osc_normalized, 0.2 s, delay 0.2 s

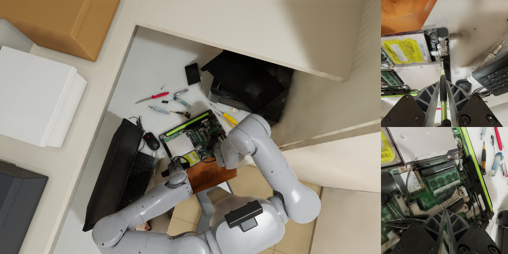R 358 -65 35, 55 9 -83, 79 -36 49, 0. L 323 150 95, 47 -3 -88, 5 100 0, 12. Camera 245 88 1309, 16 -7 -98, -42 -91 0

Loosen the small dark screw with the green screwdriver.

[0.000, 0.000, 0.000, 0.003, 0.001, -0.003, 1.00, 0.131, -0.027, 0.049, 0.054, 0.123, -0.257, 0.81]
